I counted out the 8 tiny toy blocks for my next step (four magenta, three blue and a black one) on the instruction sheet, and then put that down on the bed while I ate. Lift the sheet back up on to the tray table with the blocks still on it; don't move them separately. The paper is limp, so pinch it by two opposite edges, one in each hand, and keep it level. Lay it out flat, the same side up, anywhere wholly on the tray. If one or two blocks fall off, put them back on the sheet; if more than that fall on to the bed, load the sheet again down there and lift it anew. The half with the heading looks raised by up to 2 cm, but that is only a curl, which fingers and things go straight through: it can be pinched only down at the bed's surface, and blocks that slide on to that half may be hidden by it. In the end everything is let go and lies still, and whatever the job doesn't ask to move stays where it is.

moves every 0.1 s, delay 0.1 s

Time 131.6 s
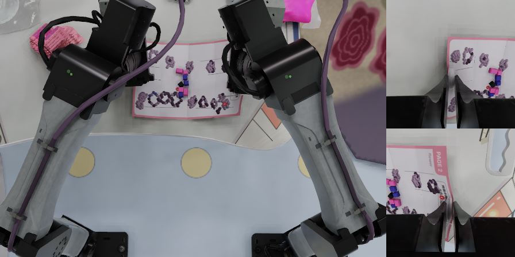C576 R520710324491589545599511498009 L475709330507583555599489503009

R499505509505497501500 L502509508504502500500
R498503508505497501500 L503506508504502500500
R498502508505497501500 L504505508504503499500
R499501508505498501500 L504503508504503499500
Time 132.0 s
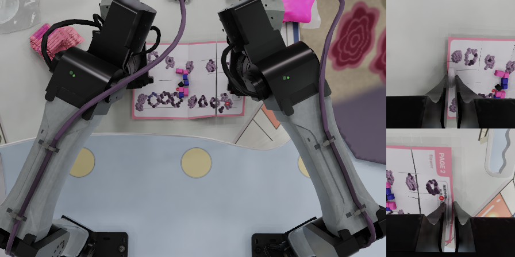C576 R521712325492589545600510498009 L475712329506584554600491503009

R499501507505498501500 L503503508504502499500
R499500507504498501500 L504502507504502499500
R499499507504498502500 L504501507504502499500
R499499506504498502500 L504501506504502499500
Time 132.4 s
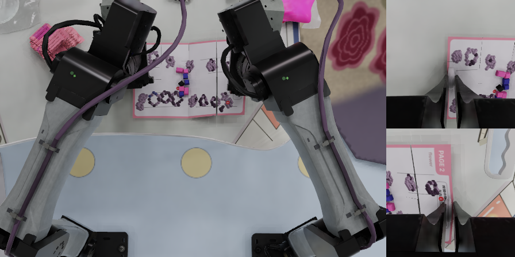C576 R521712325493589545600509498009 L475712330506583555600491503009

R499499506504497502500 L504501507503502499500
R498499506504497502500 L504501507503502499500
R498498505504497502500 L503501506503502499500
R497498504503498502500 L503500504502502499500
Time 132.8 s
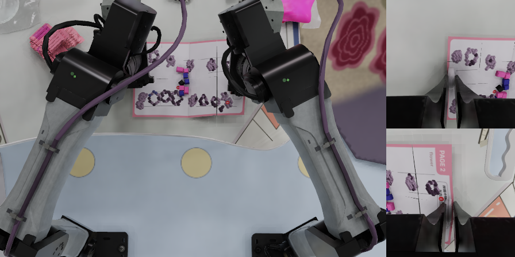C576 R521712325492588547600509499009 L475713330506583556600491502009

R497499503 L503499503
R498500502 L503498502
R498501501 L502499501
hold
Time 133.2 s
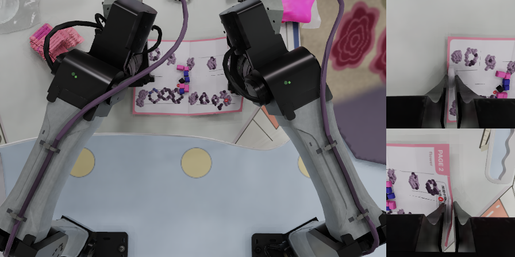C576 R521712326491587549600510501009 L475713331507582557600491501009

hold
hold
R499499500500500500514 L501499499500500499515
R499499500500500500514 L501499499500500499515
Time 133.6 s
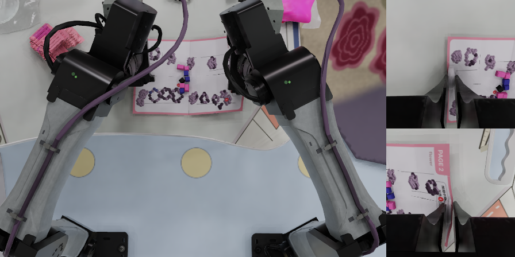C576 R521712326491587549600510501010 L475713331507582557600491500010

R499495500500500501513 L501495499500500498514
R500491500500500502500 L500491499
R505479498502501504509 L496479497502500495508
R510468496503501506507 L491468495503499493507
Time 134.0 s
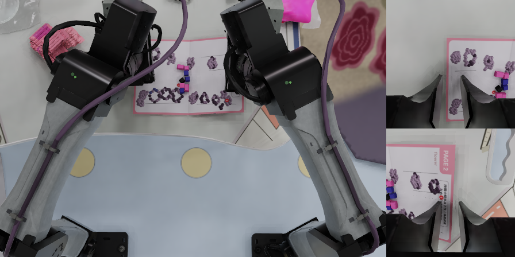C576 R520711327489586550599512501025 L476711332508581559599490501027

R518461490505501507510 L482461489505499492509
R523459484507501508506 L476457483507499491506
R522466481506500506506 L478464480506500492506
R517471481505499505500 L484472481504501494500
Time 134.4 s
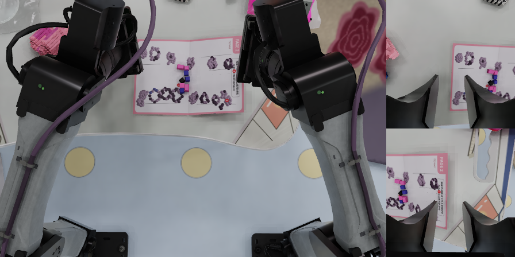C576 R526699327484580558598521499036 L470699332512573567598481503037

R508483486502498503500 L494487486500503497500
R503494491 L499499491497503499500
R500501493497498499500 L501505494496503500500
R501501495 L501504494496502500500
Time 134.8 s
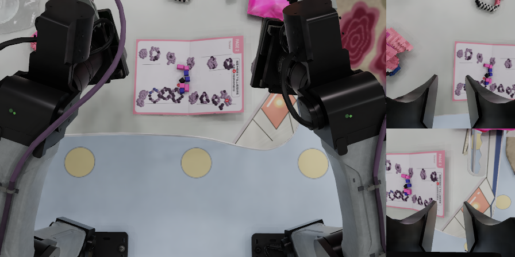C576 R529693324480576562597525500038 L467692330515569571597476502039

R501500495 L500504495496502501500
R501500496 L500504495496502501500
R500501497 L500503496497501500500
R500503499 L500503498
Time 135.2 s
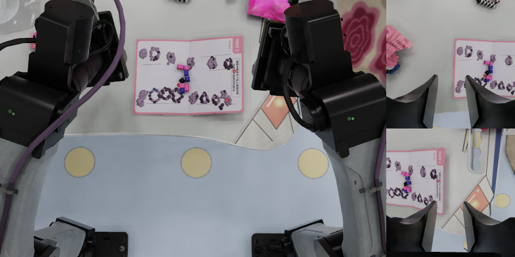C576 R529692323480576561597525500038 L467693328516570570597476501039

R499503500 L501503500
R499503502 L501502501
R499502502 L501502502
R499502502 L501501502
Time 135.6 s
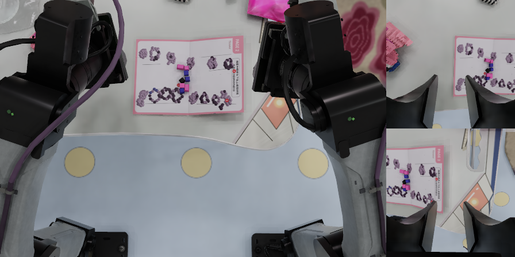C576 R529693323481577560597524500038 L467693328516571569597476501039

L501501502
hold
hold
hold
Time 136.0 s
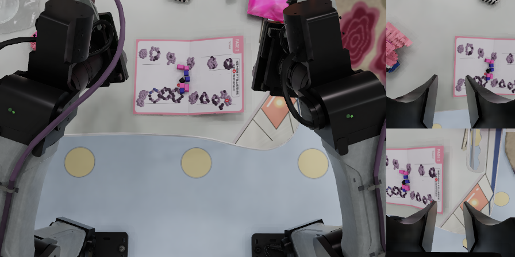C576 R529693323481578560597524500038 L467694328516571568597476501039

hold
hold
hold
hold
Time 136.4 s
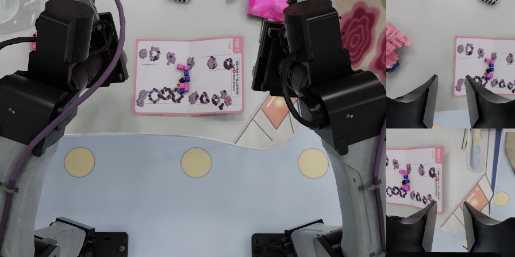C576 R529693323481578560597524500038 L467694328516571568597476501039

hold
hold
hold
hold
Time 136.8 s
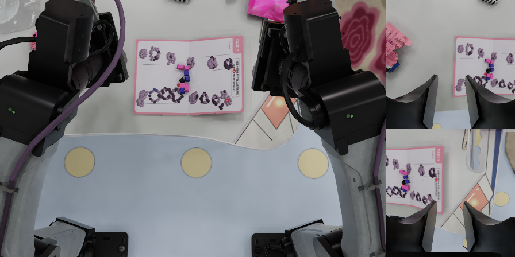C576 R529693323481578560597524500038 L467694328516571568597476501039

hold
hold
hold
hold
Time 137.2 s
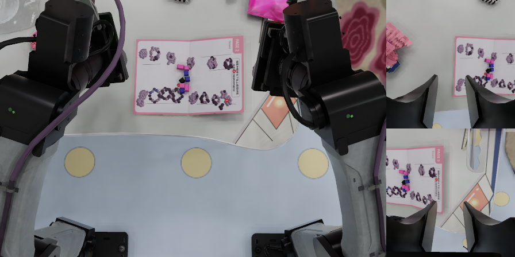C576 R529693323481578560597524500038 L467694328516571568597476501039

done
